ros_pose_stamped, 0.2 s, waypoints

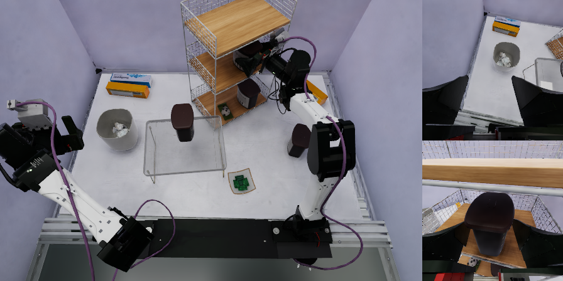R 546 -131 325, 68 71 17, 72 -70 2, 91. L 223 434 315, 90 15 -42, 16 -99 -1, 89. Camera -156 -10 940, 49 2 -87, 0 -100 -2
right_pose: {position: {x: 0.5456, y: -0.1308, z: 0.3247}, orientation: {x: -0.590, y: -0.257, z: -0.707, w: 0.293}}
right_gripper: {position: 0.0914}
left_pose: {position: {x: 0.2229, y: 0.4343, z: 0.3146}, orientation: {x: -0.839, y: -0.066, z: -0.539, w: 0.046}}
left_gripper: {position: 0.0889}

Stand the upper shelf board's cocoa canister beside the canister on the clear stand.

right_pose: {position: {x: 0.5582, y: -0.1257, z: 0.3118}, orientation: {x: -0.603, y: -0.251, z: -0.700, w: 0.289}}
left_pose: {position: {x: 0.2231, y: 0.4341, z: 0.3147}, orientation: {x: -0.840, y: -0.072, z: -0.535, w: 0.046}}
left_gripper: {position: 0.0902}
